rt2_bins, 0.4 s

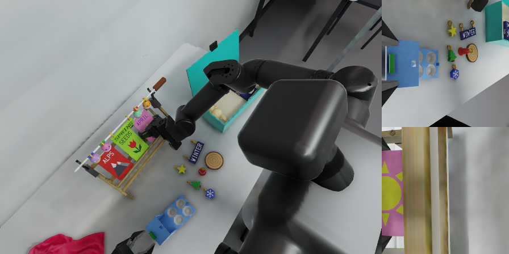R 572 -37 75, 73 1 -69, -1 100 0, 91. L 238 324 164, -13 -74 -66, -99 17 0, 47. Camera 135 202 989, 26 -35 -90, -81 -58 0

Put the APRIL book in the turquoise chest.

0 122 127 134 128 128 128 56 128 128 128 128 128 128 142
